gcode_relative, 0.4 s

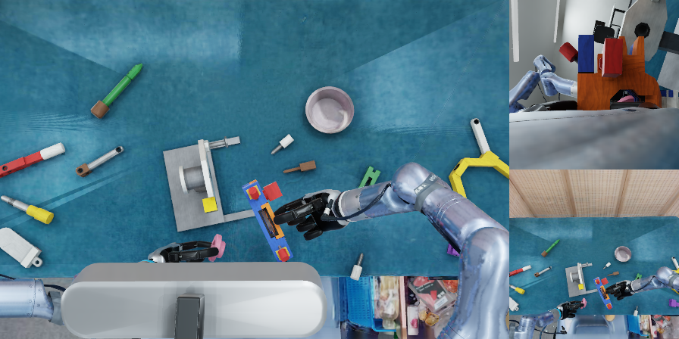R 299 -73 184, -6 100 5, 22 6 -97, 35, tips -17 92 118, -34 116 143, -35 76 91, -47 74 74, -61 70 60. L 240 55 101, 44 -89 -10, 18 20 -96, 54, tips 12 88 129, 30 128 149, 31 83 91, 43 84 73, 56 79 58. Camera 235 -33 1152, 16 0 -99, 1 -100 0

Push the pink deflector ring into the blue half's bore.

T1 G91 G1 X6.8 Y16.7 Z-3.3 A-3.4 B10.6 C-5.0 S0.0
T2 G91 G1 X3.6 Y-16.8 Z20.9 A-5.6 B19.3 C18.6 S7.5
